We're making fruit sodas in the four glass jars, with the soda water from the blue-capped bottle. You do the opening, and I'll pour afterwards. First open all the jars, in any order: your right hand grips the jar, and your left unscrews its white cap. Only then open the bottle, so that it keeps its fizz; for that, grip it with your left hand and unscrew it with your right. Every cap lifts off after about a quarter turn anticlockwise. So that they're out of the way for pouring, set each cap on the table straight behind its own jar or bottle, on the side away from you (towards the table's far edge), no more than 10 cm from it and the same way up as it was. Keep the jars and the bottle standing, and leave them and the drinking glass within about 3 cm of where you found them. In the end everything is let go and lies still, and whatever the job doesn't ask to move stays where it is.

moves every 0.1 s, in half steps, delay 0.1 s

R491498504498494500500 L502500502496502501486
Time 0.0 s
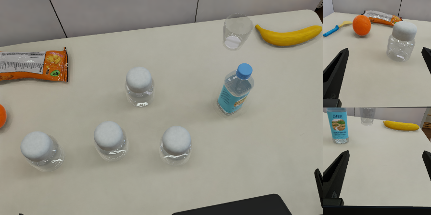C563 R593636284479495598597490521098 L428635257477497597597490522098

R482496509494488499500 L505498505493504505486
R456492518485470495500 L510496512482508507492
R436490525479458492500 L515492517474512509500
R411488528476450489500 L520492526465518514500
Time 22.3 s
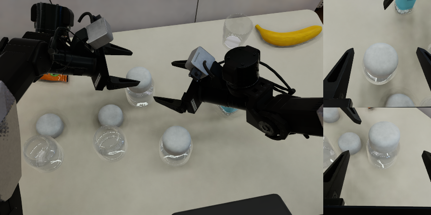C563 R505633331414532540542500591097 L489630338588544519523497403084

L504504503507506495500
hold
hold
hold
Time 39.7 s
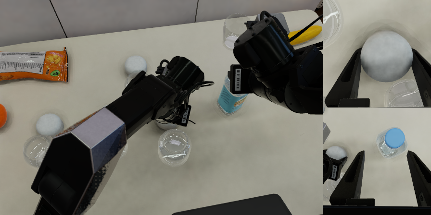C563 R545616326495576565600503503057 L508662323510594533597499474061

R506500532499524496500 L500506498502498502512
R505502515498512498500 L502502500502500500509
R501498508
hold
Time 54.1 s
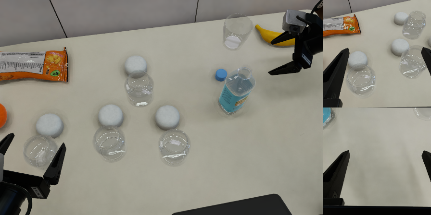C563 R575647357438577516524500597097 L448618290518526595598500482097

R504494501
R504494501
R504494501
R504496501
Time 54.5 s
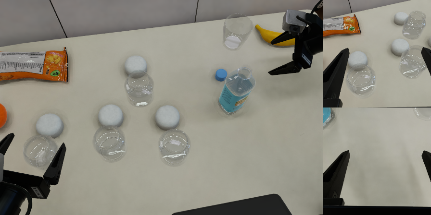C563 R575647357438577516524500597097 L448618290518526595598500482097

R504494501
R504494501
R504494501
R504494501
R504494501
R504496501
R504496501
done
